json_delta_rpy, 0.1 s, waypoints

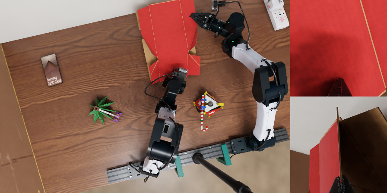R 625 -99 174, 68 73 -9, 26 -35 -90, 3. L 409 6 45, 71 -52 -48, -59 -81 1, 0. Camera 209 220 1043, 12 -3 -99, -23 -97 0

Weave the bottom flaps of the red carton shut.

{"right": {"position": {"x": -25.5, "y": 1.4, "z": 30.8}, "rotation": {"roll": 0.1, "pitch": -1.3, "yaw": 5.0}, "grip": 0.00}, "left": {"position": {"x": -9.1, "y": 8.6, "z": -20.8}, "rotation": {"roll": 0.8, "pitch": 0.9, "yaw": 3.6}}}
